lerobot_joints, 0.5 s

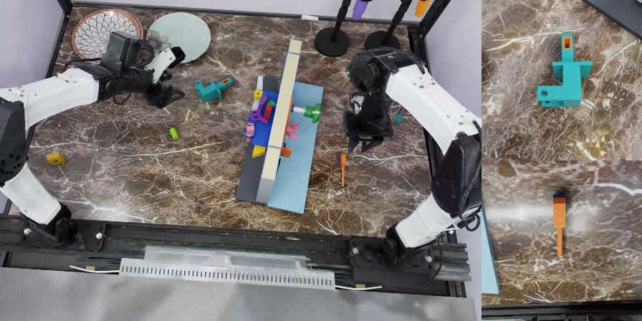R joints 24 97 78 -83 -4 21, 231 -298 130, -23 -1 -97, -1 -100 1, 27. L joints -24 99 63 -13 21 22, 383 165 115, 41 -58 -70, -81 -59 1, 66. Camera -156 -26 926, 39 1 -92, 6 -100 2
{"right_j1.pos": 24.3, "right_j2.pos": 97.1, "right_j3.pos": 78.3, "right_j4.pos": -83.3, "right_j5.pos": -3.8, "right_j6.pos": 20.8, "right_grip.pos": 28, "left_j1.pos": -23.9, "left_j2.pos": 99.1, "left_j3.pos": 62.9, "left_j4.pos": -12.7, "left_j5.pos": 20.6, "left_j6.pos": 21.7, "left_grip.pos": 71}

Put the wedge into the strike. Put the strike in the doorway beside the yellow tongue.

{"right_j1.pos": 23.7, "right_j2.pos": 98.2, "right_j3.pos": 77.5, "right_j4.pos": -82.7, "right_j5.pos": -4.6, "right_j6.pos": 19.9, "right_grip.pos": 28, "left_j1.pos": -24.2, "left_j2.pos": 100.5, "left_j3.pos": 63.6, "left_j4.pos": -12.0, "left_j5.pos": 19.9, "left_j6.pos": 22.0, "left_grip.pos": 70}
